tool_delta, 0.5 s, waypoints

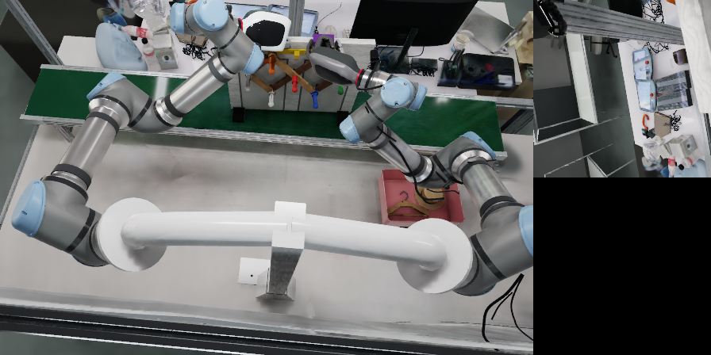R 196 980 916, 3 42 91, -100 0 4, 69, tips -32 88 207, -30 171 207, -24 122 123, -46 121 109, -64 115 91. L 26 978 933, 2 90 43, 100 0 -5, 69, tips 37 88 203, 33 171 203, 26 121 119, 47 120 105, 66 113 87. Camera 1623, 0 92 40, 100 0 0

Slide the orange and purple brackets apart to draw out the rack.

R500478500501500500476i500500500m500500500l500500500 L500477500500500500476t500500500
